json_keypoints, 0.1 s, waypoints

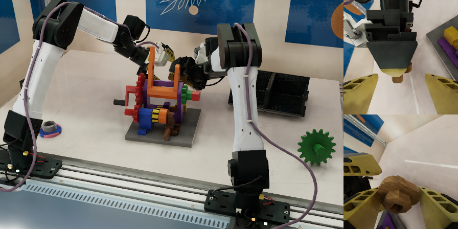R 500 -1 80, 41 80 -43, 42 -59 -69, 64. L 477 34 99, 27 -77 -58, -82 12 -56, 88. Camera -816 -344 756, 82 23 -52, 27 -96 0
{"right": {"points": [450.6, -97.3, 132.1, 482.2, 23.8, 109.4, 517.5, -25.7, 50.9]}, "left": {"points": [444.4, 126.7, 167.8, 432.6, 40.9, 68.6, 521.6, 27.4, 128.8]}}

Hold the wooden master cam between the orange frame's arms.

{"right": {"points": [450.6, -98.1, 131.4, 490.7, 11.0, 94.5, 508.9, -14.5, 64.4]}, "left": {"points": [447.4, 121.1, 170.3, 439.0, 34.2, 71.7, 526.3, 21.8, 134.7]}}
